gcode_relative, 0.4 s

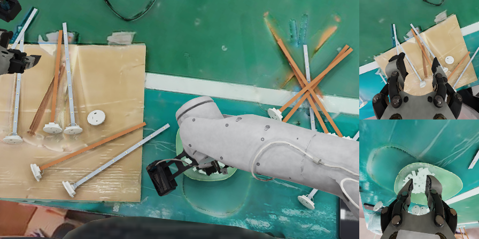R 366 -25 24, -4 -1 -100, 82 57 -4, 29. L 508 368 174, 52 -18 -84, -33 -94 0, 59. Camera 183 -2 1017, 26 4 -96, 14 -99 0

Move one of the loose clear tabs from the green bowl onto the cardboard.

T1 G91 G1 X3.0 Y1.0 Z0.2 A0.0 B0.0 C0.0 S29.3
T2 G91 G1 X0.0 Y0.0 Z0.0 A0.0 B0.0 C0.0 S59.4
